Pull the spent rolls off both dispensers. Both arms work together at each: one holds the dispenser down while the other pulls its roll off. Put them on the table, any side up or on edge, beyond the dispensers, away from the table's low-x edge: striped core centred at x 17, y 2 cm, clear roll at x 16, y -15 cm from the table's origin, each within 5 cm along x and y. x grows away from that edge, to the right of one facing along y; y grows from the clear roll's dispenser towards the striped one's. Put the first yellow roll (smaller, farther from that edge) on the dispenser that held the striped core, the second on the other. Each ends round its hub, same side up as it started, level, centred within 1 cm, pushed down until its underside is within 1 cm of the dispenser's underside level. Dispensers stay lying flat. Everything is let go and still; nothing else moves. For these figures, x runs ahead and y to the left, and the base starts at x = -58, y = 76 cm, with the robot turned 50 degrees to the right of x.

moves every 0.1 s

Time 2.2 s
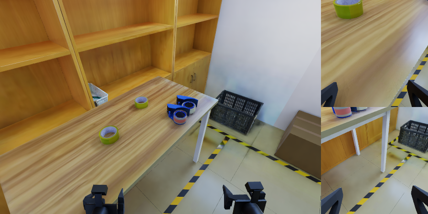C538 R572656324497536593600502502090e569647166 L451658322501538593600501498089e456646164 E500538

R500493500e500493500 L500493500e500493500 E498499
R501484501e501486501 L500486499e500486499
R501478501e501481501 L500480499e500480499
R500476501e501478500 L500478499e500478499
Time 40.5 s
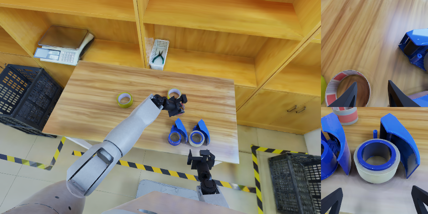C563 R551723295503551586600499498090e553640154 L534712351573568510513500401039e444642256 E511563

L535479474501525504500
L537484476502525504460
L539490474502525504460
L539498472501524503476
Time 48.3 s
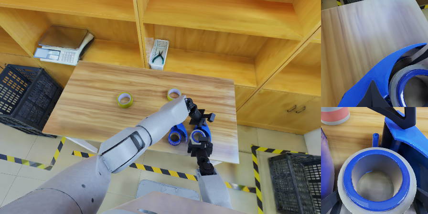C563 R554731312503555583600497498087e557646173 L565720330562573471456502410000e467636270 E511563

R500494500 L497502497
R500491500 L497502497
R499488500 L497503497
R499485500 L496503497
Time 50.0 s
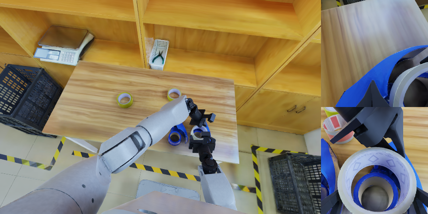C563 R553717314503555584600498498087e557645168 L565720329562573471456502410000e467636270 E511563

R500501497 L496503498
L496502498
L496502498
L496502498
L496502498
L496503498
R500497500 L495499499
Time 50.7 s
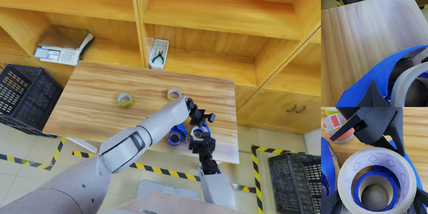C563 R553717313503555583600498498087e557645168 L565720329562573471456502410000e466637270 E511563

R500495500 L495495498
R500490500 L494485500
R500487500 L493476503500500501500
R502485503500499500490 L489470515502499503520
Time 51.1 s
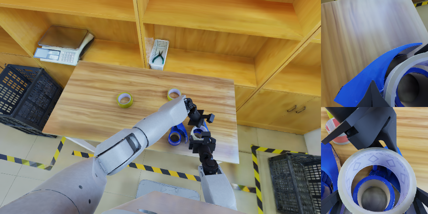C563 R553714313502555583600498499087e558645167 L561718328558576471456499410002e462637269 E511563

R505483507500497500490 L485466525503499505520
R514486519500491500490 L477468539505498509516
R522487531501486500490 L471469549506498511500
R530488544503481500490 L469470556508497512500
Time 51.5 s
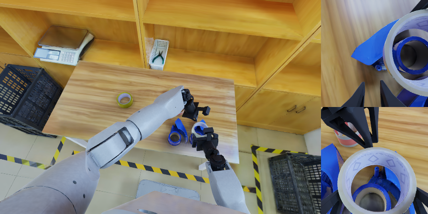C563 R556711318488556582599500514087e567646171 L549713340544587476459496409020e456635274 E511563

R527490535503487499490 L485475539506498505500
R525493535502486500490 L486477537506499506500
R513495525501488501490 L493483521503499503500
R510502527500485501490 L488487528504499506521
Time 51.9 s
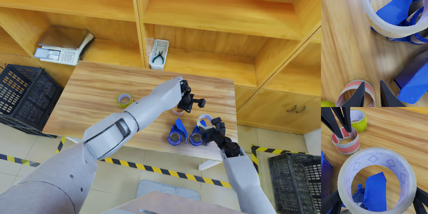C563 R564711329472554579594500533087e582647184 L541710350533593482461496408024e454631281 E511563

R515497528501488500490 L494487523503499503520
R518497534501487500490 L486487535505498507511
R516495532502488500490 L494486524503499503500
R513500532501487500490 L489491531505499506500
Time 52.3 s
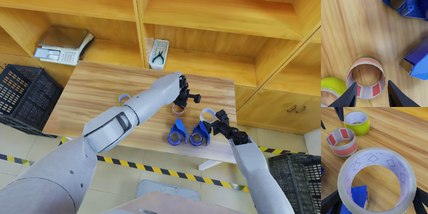C563 R570712340458553573587499550087e591645198 L533711359523597488464497407039e455627285 E511563

R511501529501488501490 L498491521503499503500
R511504531501488501490 L490496528505498507500
R513502531502488501490 L499491520503499503500
R512506531501489500490 L495493528505499505500
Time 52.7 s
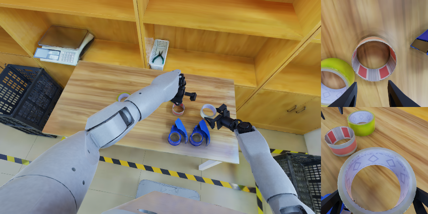C563 R573715347446552566577500563087e595643213 L526714365512599492466497406039e457625288 E511563

R510504525501492500490 L501491521503499502500
R507506524501493500490 L494494528504499506500
R501506519501493501490 L500492520503500502500
R497519513499495501490 L501492523503500502500
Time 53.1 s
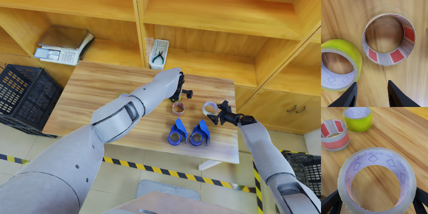C563 R578720355439552560570500571087e596639228 L520716373502600497468497405039e462622291 E511563

R498522513501497501490 L499494524503499502500
R497523510 L499493523503499501500
R494519507 L506490516
R494512505 L511489509501501497500
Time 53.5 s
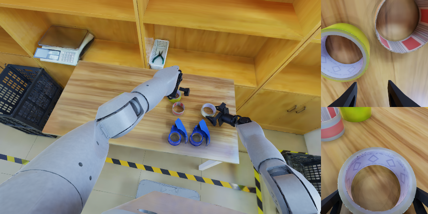C563 R578730357438551559569499573087e590636242 L515717378497600499470498405039e466619294 E511563

R494508505 L513489506500501497500
R496504504 L514489505500501496500
R496501505 L514488506501501496500
R496498504 L513488506501501496500
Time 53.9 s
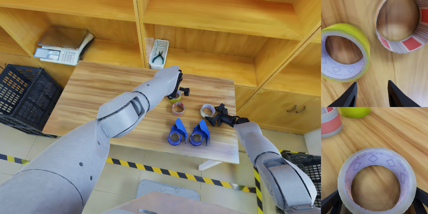C563 R578733357438551559569499573087e587634248 L515718379496600499470498405039e467619294 E511563

R496497503 L512489505500500496500
R497498501499499500514 L509491504
R496498501499499500505 L505494503
R497498501 L504497501
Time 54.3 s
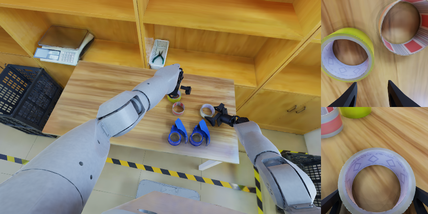C563 R578733358438551559568500573089e587633249 L517715380499600499470499405039e467618295 E511563

R498498502 L502498500
R499498501 L502498500
R498498501
hold
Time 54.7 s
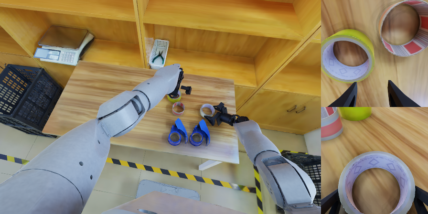C563 R577732359437551559568499573090e587633249 L518715380499600499470499405039e468618295 E511563

R501501498
R502501497
R505501495
R508501493
R512498490
R517499484
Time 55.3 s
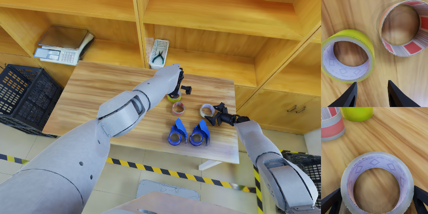C563 R578731357436551558567499574090e589634246 L518715380499600499470499405039e468618295 E511563

R524495478
R529490475
R534480473
R536474473
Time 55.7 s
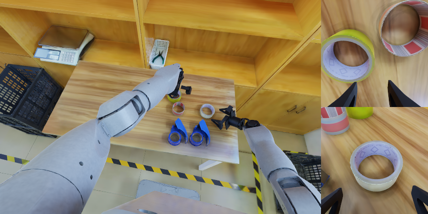C563 R586727350436551558567500574090e596637233 L518715380499600499470499405039e468618295 E511563

R538468472
R539466471
R535468473
R532471476
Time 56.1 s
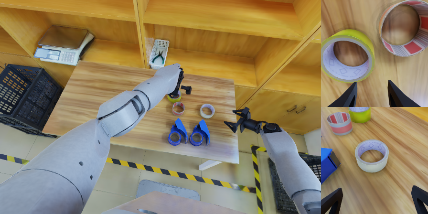C563 R599713341437551558568499574090e609637216 L518715380499600499470499405039e468618295 E511563

R522480482
R514487487
R507494493
R501498496
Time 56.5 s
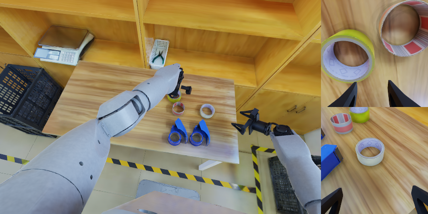C563 R606707336437551559568499573090e614635209 L518715380499600499470499405039e468618295 E511563

R501499499
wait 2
L499501500500503500500
L498503501500506500500
L498506502501512501500
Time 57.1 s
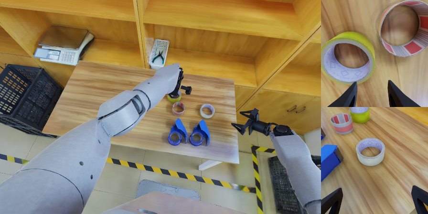C563 R606707336437551559568499573090e614635209 L518715380501600499466499406039e468618295 E511563

L496509503501516501500
L497510502500517501500
L496510503500516500500
L498511503500513500500
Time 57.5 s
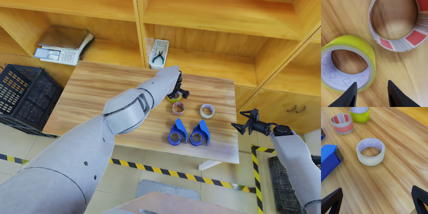C563 R606707336437551559568499573090e614635209 L517721381500600499444499417039e473615296 E511563

L498513502500508501500
L500509500500504501500
L505506499
L504506500
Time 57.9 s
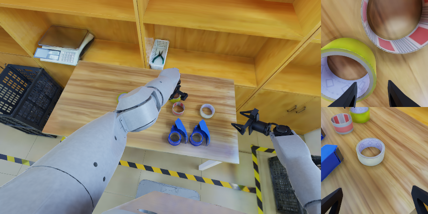C563 R606707336437551559568499573090e614635209 L516725381500600499439500420039e483612296 E511563

L501506499e507503500
L503507500e496510500
R502503499 L495510500
R502502499 L492511500
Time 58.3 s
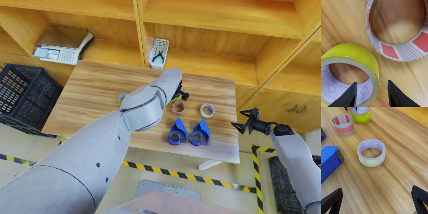C563 R605705336437551558568499574090e615635208 L517725381500600499439499421039e486611296 E511563

L495511499
L501506501
L502504500
L501502500
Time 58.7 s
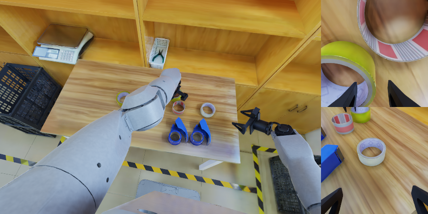C563 R605704336437551558568499574090e615634207 L516725381500600499440499420039e487610296 E511563

hold
hold
hold
hold
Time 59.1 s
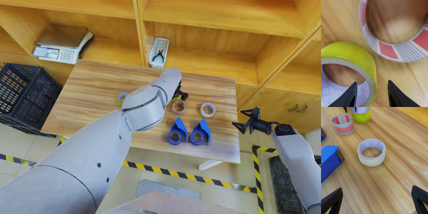C563 R605703336437551558568499574090e616635207 L516725381500600499439499421039e487610296 E511563

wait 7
L499502500
L499503500
L499504501
L499504501
R500502500 L499504501
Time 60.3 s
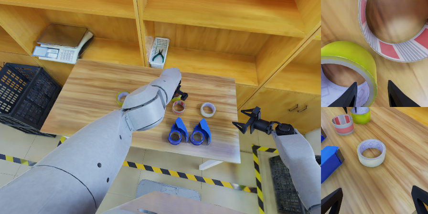C563 R605702336437551558568499574090e616634207 L516725382500600499439499421039e488610297 E511563

R500502500 L499503500
L499503500500500500461
L499502500500500500461
L499502500500500500476
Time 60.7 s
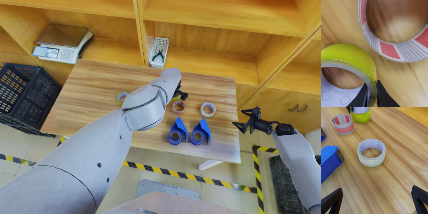C563 R605702336437551558568499574090e616634207 L516725382500600500439500421012e488610297 E511563

L499502499500500501490
L499502499500500501490
L499502499500500500490
L500498499
L500493500
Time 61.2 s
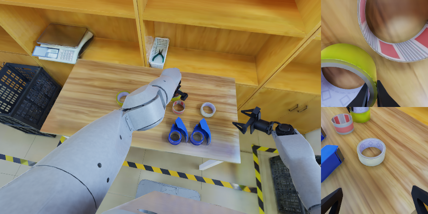C563 R606703336437552558568500573090e616634207 L516725382500600500439500421012e489609297 E511563

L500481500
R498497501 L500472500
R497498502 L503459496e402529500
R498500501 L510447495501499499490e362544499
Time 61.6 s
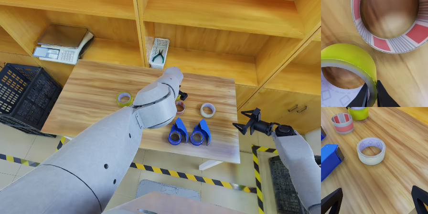C563 R606704335437551559568500573090e616634207 L515723381498600498438497421012e496605296 E511563

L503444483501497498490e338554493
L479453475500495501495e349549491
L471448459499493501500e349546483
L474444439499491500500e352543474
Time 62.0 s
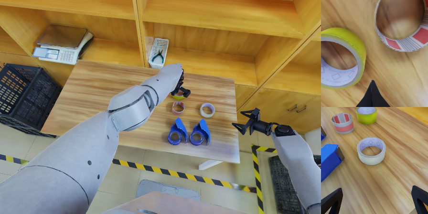C563 R606705335437551558568500573090e615635207 L518717383499600500440499420000e476613297 E511563

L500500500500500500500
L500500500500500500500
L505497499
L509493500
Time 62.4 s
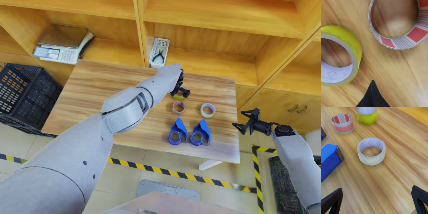C563 R606705336437551559568500573090e615635207 L518717382499600500440499420000e471615297 E511563

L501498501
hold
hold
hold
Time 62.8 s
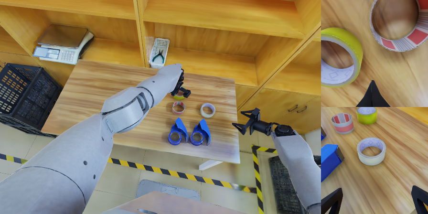C563 R606705336437551559568500573090e615635207 L519717382499600500440499420000e471615297 E511563

hold
Re501502498 Le496503500
Re502504497 Le492506500
Re503507495 Le489510500
Re503509495 L499502500e488512500
R502502499e504509495 L498503499e489513500
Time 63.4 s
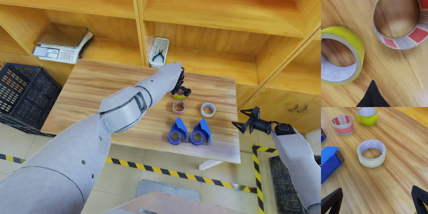C563 R605702337437551558568499574090e616634207 L519714383499600500440500420000e469615297 E511563

R502502499e504510494 L499502500e488513500
Re504509494 L500501498e489513500
Re504510494 Le489513500
Re504509494 Le489512500
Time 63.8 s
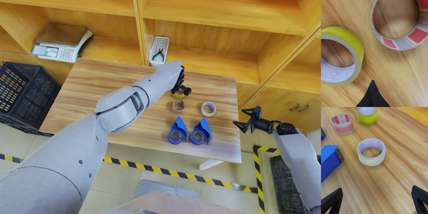C563 R605700336437551558568499574090e617634206 L519711382499600500440500420000e466616297 E511563

Re504509495 Le490512501
Re504509495 Le490511501
Re504510495 Le490511501
Re504510495 Le490511501
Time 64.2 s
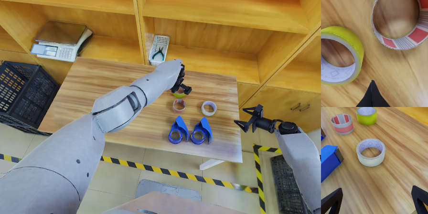C563 R605697336437551559568499573090e618633205 L519708382499600500440500420000e463616298 E511563

Re504510495 Le490512501
Re504510495 Le491511501
Re505510495 Le491511501
Re504509495 Le492511501
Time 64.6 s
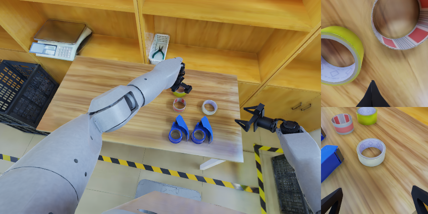C563 R605694336437551558568499573090e618633204 L518706382499600500440500420000e461616298 E511563

Re504509495 Le492511501
Re504509495 Le492510502
Re504510495 Le492510502
Re503508496 Le494508502
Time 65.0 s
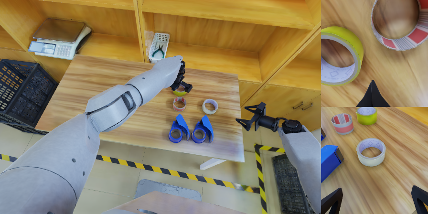C563 R605691336437551559568499573090e619632203 L519703382499600500440500420000e459615298 E511563

Re503506497 Le495507501
Re502504497 Le497505501
Re502504497 Le496504501
Re503505497 Le496505501
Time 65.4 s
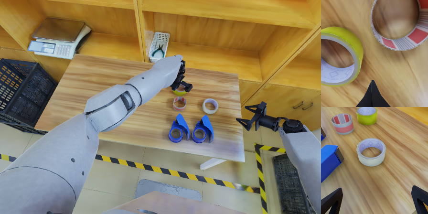C563 R605690336437551558568499574090e620632202 L519702382499600500440500420000e458616298 E511563

Re503505497 Le496506501
Re503506497 Le495507502
Re502506497 L499503500e496506501
R500503499e501505498 L500502500e497505501
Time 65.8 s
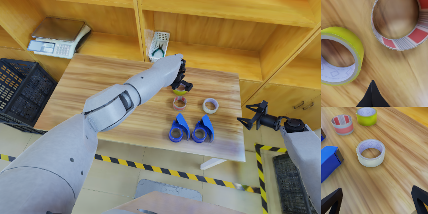C563 R606688336437551559568499574090e620632202 L519700382499600500440500420000e457615298 E511563

Re502505497 Le497505501
Re502505498 Le496505501
Re502506498 Le496506501
Re503507497 Le495507501
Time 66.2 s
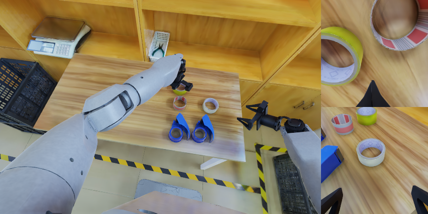C563 R605688336437551559568499573090e620632202 L519699382499600500440499420000e457615298 E511563

Re503506498 Le496507501
Re502505498 Le497505501
Re502504498 Le496505501
Re503505498 Le496505501
Re503505498 Le496506501
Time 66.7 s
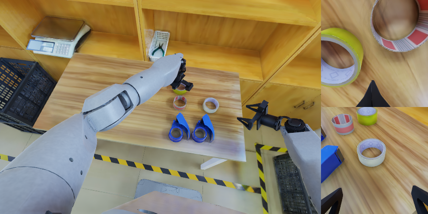C563 R605687336437551558568499573090e621632201 L519699382499600500440499420000e457615298 E511563

Re503506498 Le495507501
Re502506498 L499502501e496507501
Re501504499 Le497504501
Re501503499 Le498503501
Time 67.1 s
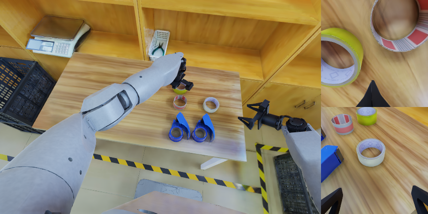C563 R606686336437551559568499573090e621631201 L519697382499600500440499420000e456615299 E511563

Re501503499 Le498503501
Re501503499 Le498503501
Re501503499 Le498503501
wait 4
L502501501500500500540
L504501502500500500540
L509502504500501500531
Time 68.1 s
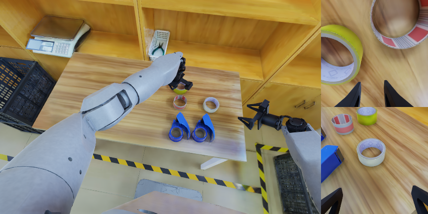C563 R606686336437551559568499573090e621631201 L518697382499600500440499420029e456615299 E511563

L513502506500502499511
L517505506
L517508506500502499500
L512513503
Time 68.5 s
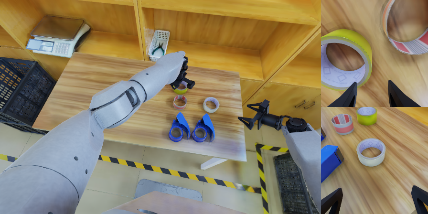C563 R606686336437551559568499573090e621631201 L522699385499600500440499420040e463613300 E511563

L508515501
L505512500
L503510499
L502508500
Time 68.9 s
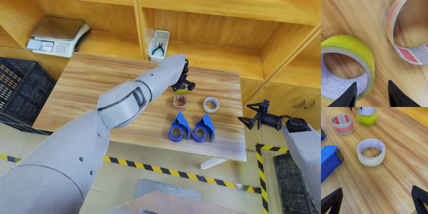C563 R606686336437551559568499573090e621631201 L523704385499600499440499420040e469612300 E511563

L502508500
L502509500
L503507500
L504506500
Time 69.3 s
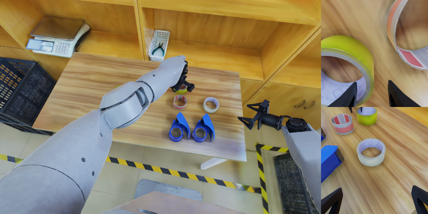C563 R606686336437551559568499573090e621631201 L523707385499600499440499420040e471612300 E511563

L504506500
L503505500
L503503499
L502502499
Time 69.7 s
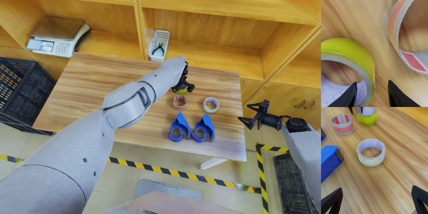C563 R606686336437551559568499573090e621631201 L523708385499600499440499420040e472612299 E511563

L502501500
hold
L501502500
L502501500
L502501500
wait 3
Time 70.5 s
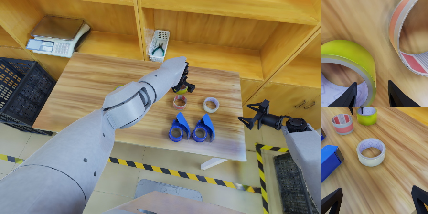C563 R606686336437551559568499573090e621631201 L524708385500600500439499421040e473612299 E511563

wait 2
L501501499500500500491
L502501499500500500491
L502501499500500500495
L503501498
